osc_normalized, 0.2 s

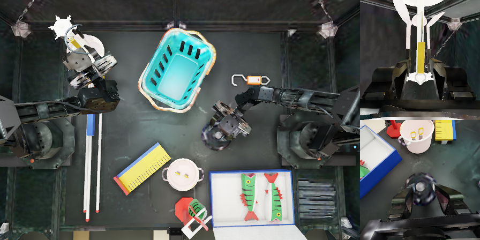R 28 -145 42, -54 46 -71, 66 75 -2, 46. L 278 304 157, 79 54 -31, -57 82 -1, 29. Camera -1 3 888, 9 -1 -100, 0 -100 1

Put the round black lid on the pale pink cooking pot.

[0.013, 0.006, 0.009, 0.003, -0.001, -0.012, -0.51, 0.000, 0.000, 0.000, 0.000, 0.000, 0.000, 0.01]
